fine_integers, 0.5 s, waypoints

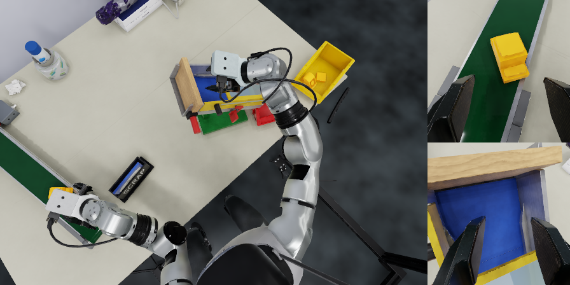R 402 -221 231, 61 54 -58, 75 -62 22, 41. L 397 248 110, 68 48 -55, 57 -82 0, 61. Camera 136 -33 823, 21 -16 -96, -60 -80 0
40204,-22085,23108,-23085,-12566,-13219,4136,39743,24778,11040,-24249,-7640,-12989,6100

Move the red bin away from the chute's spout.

37648,-27595,25750,-24135,-10048,-14739,4238,39752,24768,11043,-24243,-7617,-12997,6166
